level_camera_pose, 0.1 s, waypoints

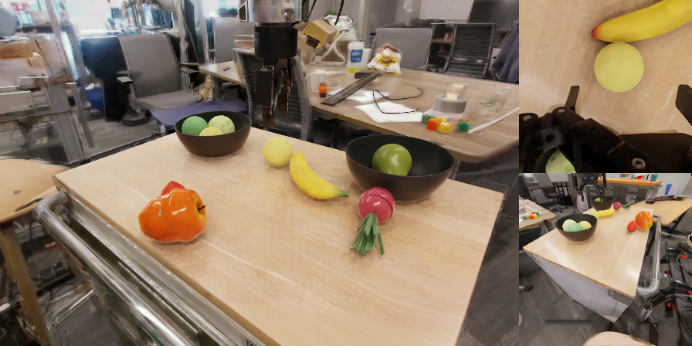R 25 196 585, 0 100 0, -33 0 -94, 87. Camera 292, -2 47 88, 100 3 0
R506549396500600500467500406087

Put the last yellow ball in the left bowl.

R507549397500600500468500405087
